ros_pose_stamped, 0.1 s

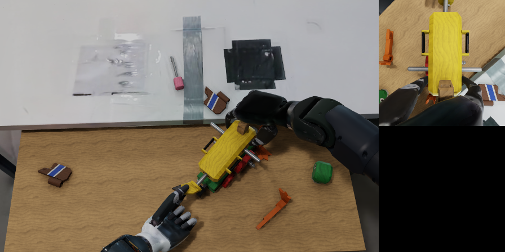R 497 -119 62, -16 14 -98, 62 79 1, 56, tips 0 94 172, 1 167 187, -13 98 116, -31 103 119, -51 105 116. L 381 -1 32, 94 -32 13, 9 -12 -99, 16, tips 37 96 172, 37 132 182, 37 94 119, 53 96 115, 70 102 112. Camera 126 -17 905, 42 2 -91, 4 -100 0
right_pose: {position: {x: 0.4965, y: -0.1195, z: 0.0616}, orientation: {x: -0.325, y: -0.940, z: -0.039, w: 0.099}}
right_gripper: {position: 0.0560}
right_thumb: {thumb_x: -0.0001, thumb_y: 0.0943, thumb_z: 0.1722}
right_index: {index_x: 0.0013, index_y: 0.1665, index_z: 0.1870}
right_middle: {middle_x: -0.0131, middle_y: 0.0979, middle_z: 0.1164}
right_ring: {ring_x: -0.0308, ring_y: 0.1028, ring_z: 0.1190}
right_little: {little_x: -0.0514, little_y: 0.1045, little_z: 0.1155}
left_pose: {position: {x: 0.3807, y: -0.0013, z: 0.0321}, orientation: {x: -0.405, y: 0.521, z: -0.630, w: 0.410}}
left_gripper: {position: 0.0157}
left_thumb: {thumb_x: 0.0368, thumb_y: 0.0959, thumb_z: 0.1719}
left_index: {index_x: 0.0373, index_y: 0.1316, index_z: 0.1825}
left_middle: {middle_x: 0.0372, middle_y: 0.0940, middle_z: 0.1188}
left_ring: {ring_x: 0.0533, ring_y: 0.0962, ring_z: 0.1149}
left_little: {little_x: 0.0704, little_y: 0.1022, little_z: 0.1115}

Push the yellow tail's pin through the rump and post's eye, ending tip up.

right_pose: {position: {x: 0.4832, y: -0.1062, z: 0.0574}, orientation: {x: -0.304, y: -0.945, z: -0.040, w: 0.114}}
right_gripper: {position: 0.0105}
right_index: {index_x: 0.0013, index_y: 0.1659, index_z: 0.1870}
left_pose: {position: {x: 0.3817, y: -0.0032, z: 0.0315}, orientation: {x: -0.407, y: 0.522, z: -0.629, w: 0.407}}
left_gripper: {position: 0.0000}
left_thumb: {thumb_x: 0.0367, thumb_y: 0.0955, thumb_z: 0.1721}
left_index: {index_x: 0.0373, index_y: 0.1315, index_z: 0.1824}
left_little: {little_x: 0.0704, little_y: 0.1022, little_z: 0.1114}
